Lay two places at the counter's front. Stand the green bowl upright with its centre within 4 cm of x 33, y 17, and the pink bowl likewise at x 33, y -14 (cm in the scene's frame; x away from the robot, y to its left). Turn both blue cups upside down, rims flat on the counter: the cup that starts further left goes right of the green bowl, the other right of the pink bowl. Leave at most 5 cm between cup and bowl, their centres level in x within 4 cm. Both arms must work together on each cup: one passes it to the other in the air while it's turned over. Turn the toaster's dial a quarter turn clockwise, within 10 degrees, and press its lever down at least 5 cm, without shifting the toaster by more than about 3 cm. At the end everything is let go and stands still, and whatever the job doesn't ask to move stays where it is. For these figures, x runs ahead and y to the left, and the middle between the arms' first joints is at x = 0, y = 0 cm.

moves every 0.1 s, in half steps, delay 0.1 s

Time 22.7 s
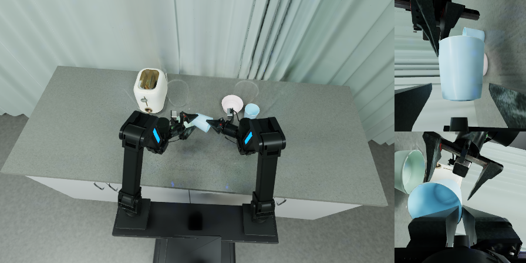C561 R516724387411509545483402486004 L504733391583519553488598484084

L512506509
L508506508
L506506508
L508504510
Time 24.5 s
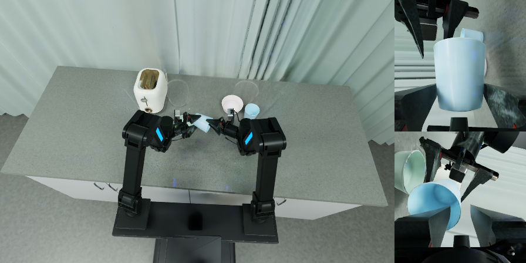C561 R518724386411509545483402487030 L508734393583520552487598483064

R557498475502498494500 L496502492504500506490
R552508496503496480507 L493508484513502519490
R543520516503494468507 L491512480519502529490
R534534538502492460508 L491518476524504537490
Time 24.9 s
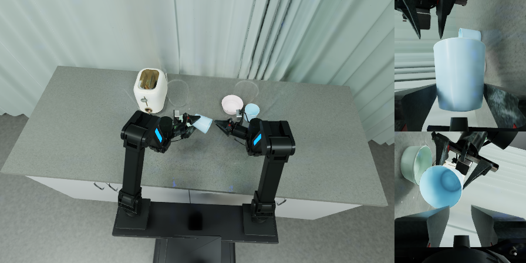C561 R527723386412515546476404484034 L507734392582523553481597487064

R530546547500492456500 L491520474524504541490
R526550553500492454500 L489520474526506543490
R525552557502494452500 L489520474526506543490
R523554557500494452500 L489520474524506543490
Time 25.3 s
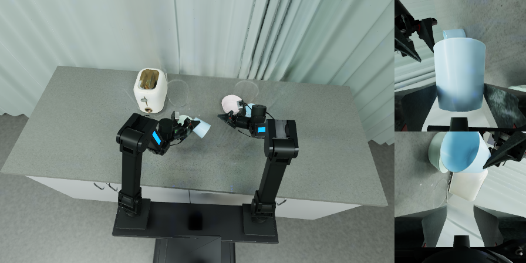C561 R532729398419539543449416480040 L504737387575535556456590504064

R521552557500494452500 L491520474524504541490
R519552555500492454500 L489520476526504541490
R519552555502492454500 L489520476526506543490
R516550549502494454500 L489518478526506543490
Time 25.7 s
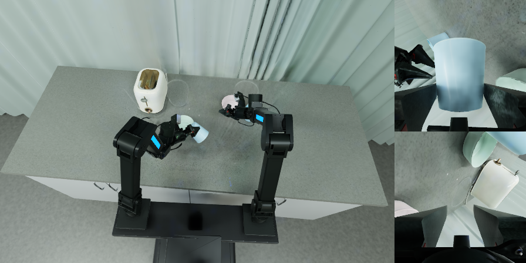C561 R535736409430558541430433476040 L502740383568543559438577516064

R516546543500494452500 L489518476526506543490
R512542536500494452500 L487518477524504541490
R513538529500494454500 L487518479524504541490
R511536524500494454500 L487518481526504541490
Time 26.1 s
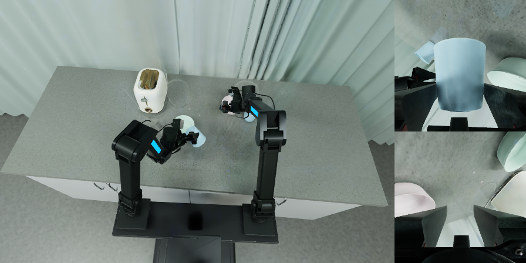C561 R537743419451577541413460471040 L499743378557551565420553529064

R513532521500494454500 L487518481526504543490
R511530518500494454500 L489514482528504541490
R511530514502494454500 L489514482526504541490
R511530512502496454500 L489516484526504541490
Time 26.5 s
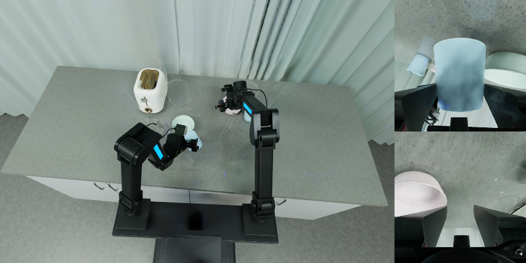C561 R538746423470586541407483467040 L497747374547553570412529537064

R511528512500496454500 L489520486526504539490
R511528512500496454500 L492524490519504531490
R513530511500496454500 L496526494515502521490
R510528508500496466500 L498526498509502512490
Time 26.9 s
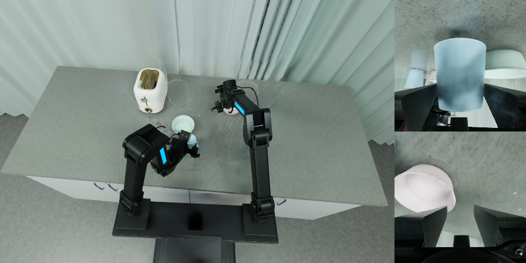C561 R539751426496590544408514463040 L496752372537553577409503542064

R510526504499498476500 L500524498504502504490
R508518502497500488500 L500516500
R506512500 L500508502
R502510496 L500504502502500500519
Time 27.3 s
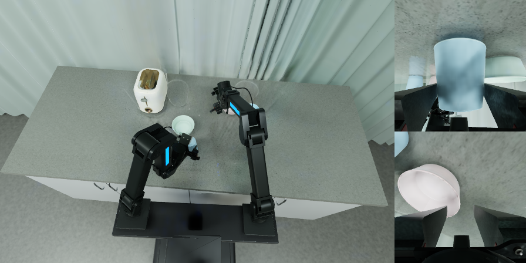C561 R540753427505590544411524461040 L495755372536552577409500542064

R502508496 L502502500502500500519
R502510496 L500502498500500500515
R500508496 L500504496
R500504498 L500488496
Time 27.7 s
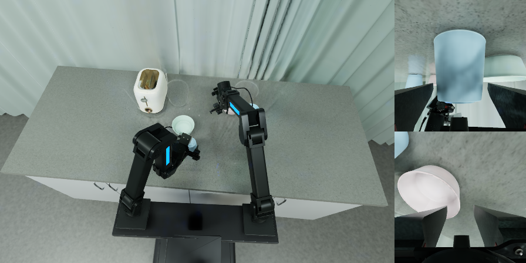C561 R540754427505590543411524461040 L496755372536551578409501542080

L500472496
L500448498
L498438496
L498458494
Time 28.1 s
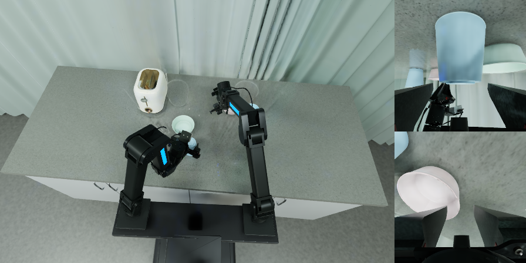C561 R540754427505590543411524461040 L496747372537550578409501542081

L486472501492498502481
L478472509488496503481
L463470530486494501465
L450486538482494499475
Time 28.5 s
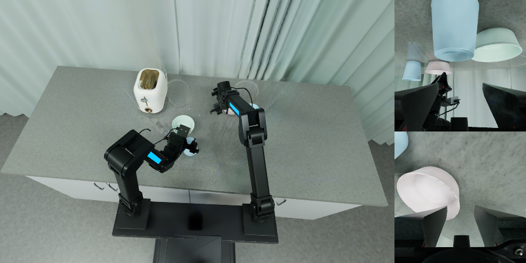C561 R540754427505590543411524461040 L493738375535552578408502540060

L452498534482496501486
L454506536484498499500
L452512540484498499500
L459514532486498499500
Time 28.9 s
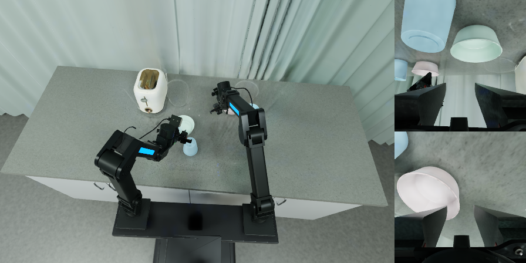C561 R540754427505590543411524461040 L483737383532559574407506535042

L467520528484498499500
L467528530482496499500
L465530532480494499500
L469530527480494497500
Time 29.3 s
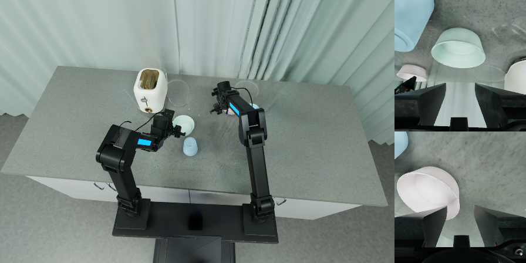C561 R540754427505590543411524461040 L476741389529566569405510530042

L479528521480494497500
L483528515480494497500
L486526511480494497500
L486524511480492495500
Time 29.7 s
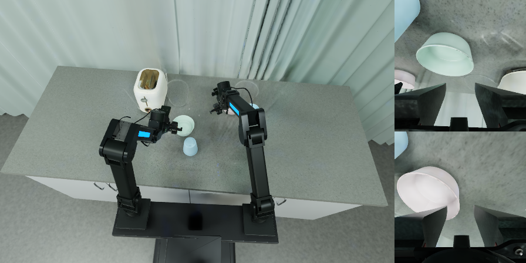C561 R540754427505590543411524461040 L471745394527573563404514525042

L488524511478492495500
L492522508480492495500
L496516502486494497500
L498516500488496499500
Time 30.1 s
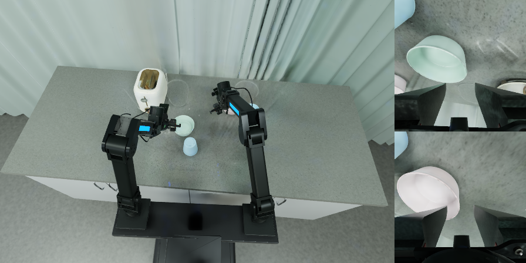C561 R540754427505590543411524461040 L469749396526579556403518519042

L496516504488496499500
L496516506488494497500
L498512502490494496500
L500512500492496496500
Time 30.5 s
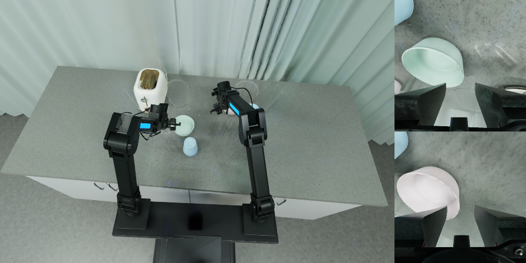C561 R540754427505590543411524461040 L468752397524582551403520514042

L500512502492498498500
L500510502494498498500
L502506500
L502504498
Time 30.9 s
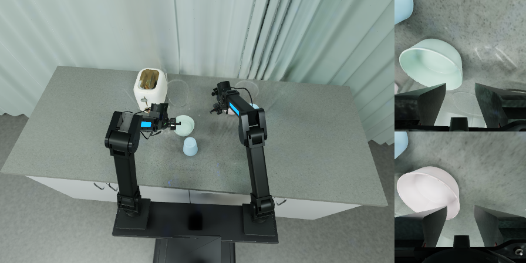C561 R540754427505590543411524461040 L468753398524583549403521513042

hold
hold
R500508506 L504514504
R500516510 L508524510
R503532516 L511534516
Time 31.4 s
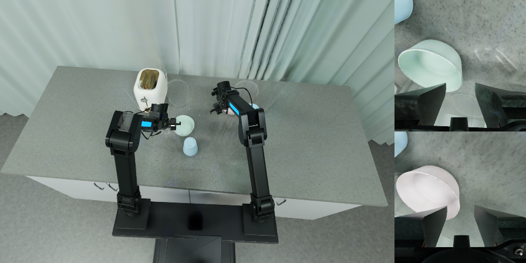C561 R540755427505590543411524461040 L469755398524584549403521512042

R503538522 L515536521
R505536522 L513534523
R503530520 L513528521
R503520514502498502461 L509518518502500500460
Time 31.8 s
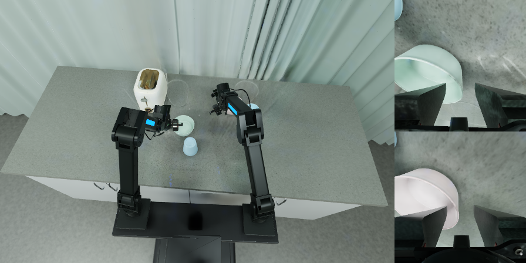C561 R540762431506590542411524462040 L471762401525584548403522512042

R502512510502498502461 L507514514502500500460
R502504506502498500474 L502506508502500500471
R500502502500498500494 L502502504502500500490
hold
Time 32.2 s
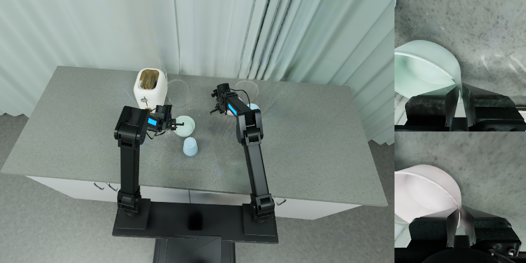C561 R541763432506590544411524462003 L472763403526584549403522512004

hold
R498504500 L498504498
L498504500
R498490498 L498490498
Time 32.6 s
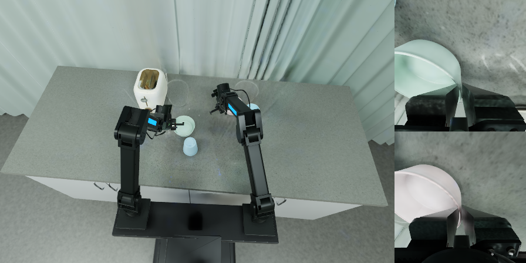C561 R541763432506590544411524461003 L472763403526583549403523513003

R500476498 L498476498
R500450490 L498452492
R499426488 L499432488
R500414490 L501426484
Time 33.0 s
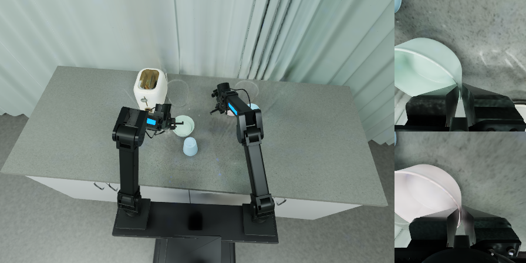C561 R540760430505591541411523460003 L471758402524584549403521512003

R497422488 L499434482
R498454490 L499462486
R500476496 L502482494
R502488500 L502494496
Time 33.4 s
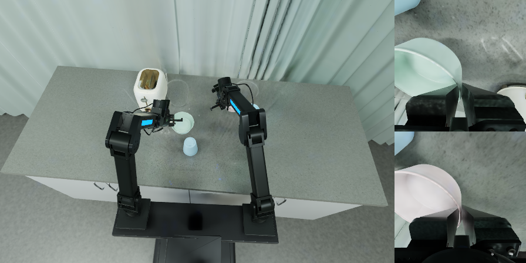C561 R540750429504591542411523460003 L471749400524584549403521512003

R502488502 L502494500
R502486504 L504492502
R502486504 L504490502
R502488504 L504492502
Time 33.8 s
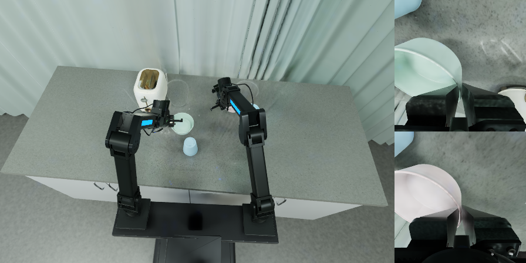C561 R540749428504591542411523460003 L471749400524584548403521512003

R502492504 L504494502
R502496502
hold
hold
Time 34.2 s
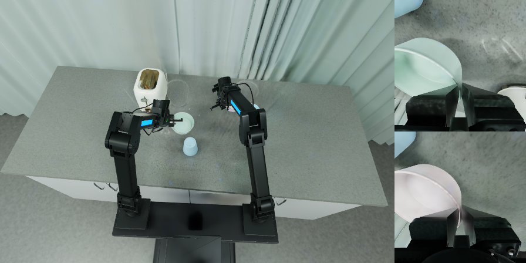C561 R540749429505590543411523461003 L471748400525584549403522512003

hold
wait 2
R498496492 L494494492
R495494484 L489490486498502500497
R490486460 L472484467496502500497
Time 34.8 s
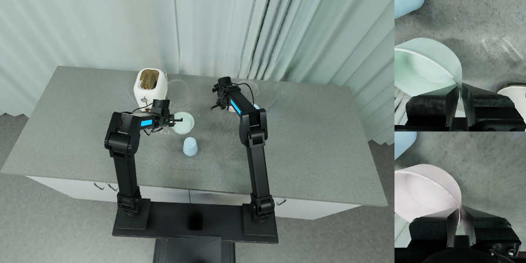C561 R540748427505590543411524461003 L471747399525583549403522513003

R483482441 L456482450494502498497
R484482449 L460486456
R484484449 L464502458496504498497
R487488439 L466514454496504498497
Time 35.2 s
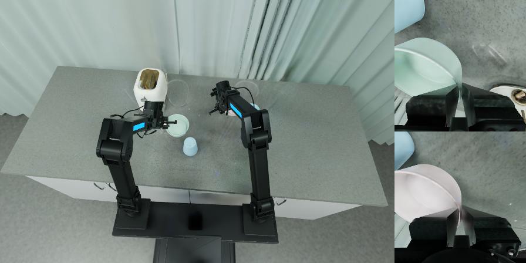C561 R538745418505590543411524461003 L464744392526584547404523512003

R483488429 L458518448496504500497
R484488451 L470512467
R486494451 L473522469500504498497
R489500438 L470536465
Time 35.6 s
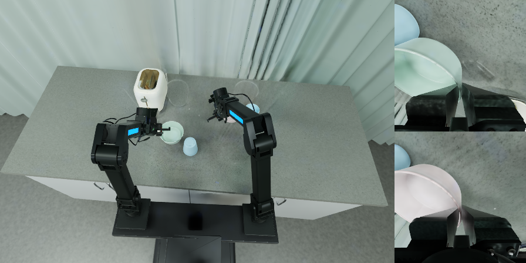C561 R535742406505590543411524460003 L458747384528585544404524513003

R485502427 L462548456498504498497
R486500449 L475534471
R488502451 L485530485
R489508440 L492530490
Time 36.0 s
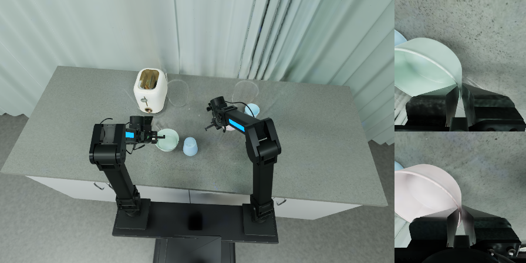C561 R533742394505590543411524460003 L452753377529586543404525514003

R483512427 L491538486500502498497
R486508449500502498498 L494528490
R490512452 L498520496
R491520442 L500516500
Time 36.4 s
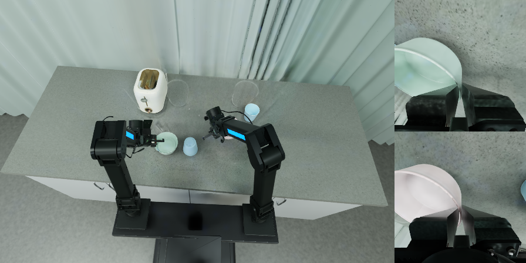C561 R530744383505590543411524460003 L451759376530586542405526515003

R487526429 L500520498
R488516451 L500516496
R490520456 L500512496
R492532450 L500510496
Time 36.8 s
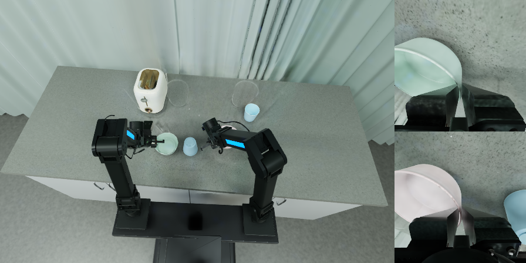C561 R528748371506590543411525461003 L451761376530585543405526515003

R489542438 L500510496
R492544456 L500508496498502500531
R495546476 L500506496498502500531
R500540492 L498506496498500500524
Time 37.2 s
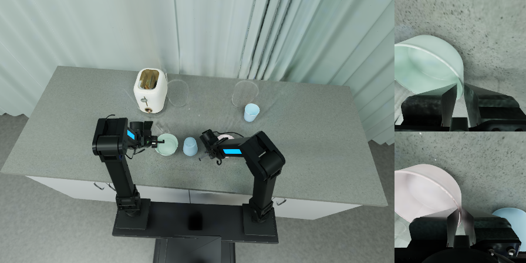C561 R526756362506590543411524461003 L451762376530585543405526516018

R502532496 L498508492498500500507
R502520500 L498492492
R504514498 L500476496
R504508498500500496532 L500450498
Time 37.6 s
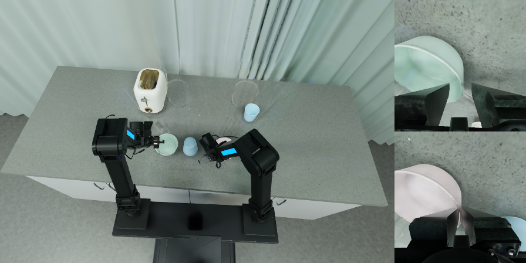C561 R526761362506590544411524461003 L451761376530585542405526516032

R504506498500500496532 L498434500500500498500
R504506496500500498523 L489438517504500492496
R504506496498500498505 L477452531507500488500
R504494494 L468472548509502488500
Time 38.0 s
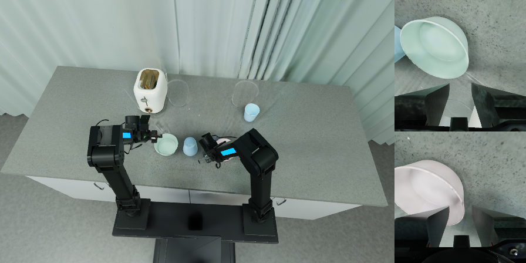C561 R526761362506589544411525462033 L450750379533583545405528516031

R504482496 L467486558510502490500
R502474498 L467494558508502490500
R502456500 L467504560509502488500
R504442500 L465510562511502487500
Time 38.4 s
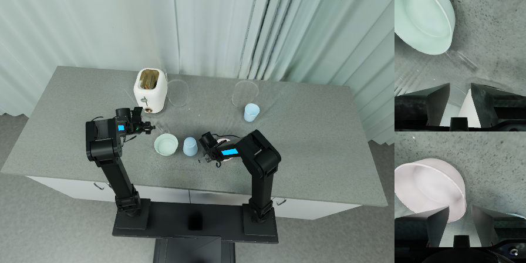C561 R526757362507590544411525461033 L443747390538577550408534518030

R504452500 L476512545510502490500
R519458513496500498500 L480510541512502489500
R533456527492502498500 L482514543513502487500
R527460529 L484514535512502491500
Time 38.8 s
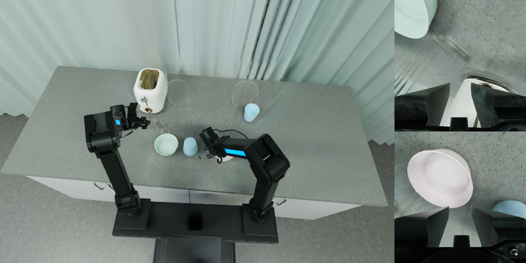C561 R528748364507590543411525462033 L438749399544571555411540521030

R529470531494498500507 L489510527512502491500
R534476536492496500507 L491508524512502491500
R542468550492498500500 L489510525512500489500
R530478535494498500500 L491508518508500492500
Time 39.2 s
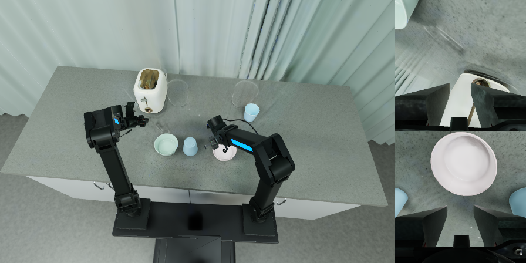C561 R535740374508591541410524464040 L436752405549564560413544525030

R529486531492496500500 L495506516508500492500
R534488540490496500500 L493508516508500492500
R545484554492498500500 L493510518510500490500
R532490537494498500500 L495508514508498492500
